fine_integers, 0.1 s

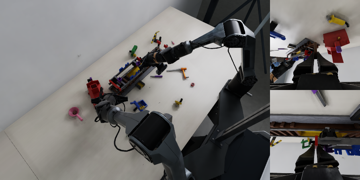R 484 -103 73, 71 -2 -71, 3 100 0, 6. L 450 185 86, 48 -51 -72, 72 69 -1, 9. Camera 103 413 797, 34 -40 -85, -76 -65 0
48362,-10281,7316,351,23537,-124,606,45007,18475,8640,9378,22161,-4008,931

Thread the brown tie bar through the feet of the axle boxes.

48350,-10253,7315,347,23538,-117,0,44946,18170,8660,9384,22122,-4110,0
